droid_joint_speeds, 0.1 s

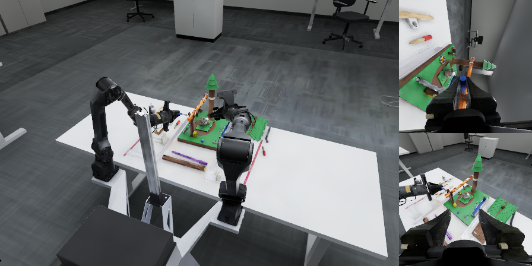R joints 9 67 -43 67 31 -81, 311 -138 280, 64 56 -53, 66 -75 1, 60. L joints -27 98 -28 -9 -54 -97, 386 129 155, 91 -32 -25, 27 1 96, 12. Camera -614 -423 926, 72 31 -62, 38 -92 -1

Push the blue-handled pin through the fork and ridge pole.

[0.00, 0.00, 0.00, 0.00, 0.00, 0.00, 0.40, -0.02, 0.02, 0.00, -0.04, -0.06, 0.04, 1.00]
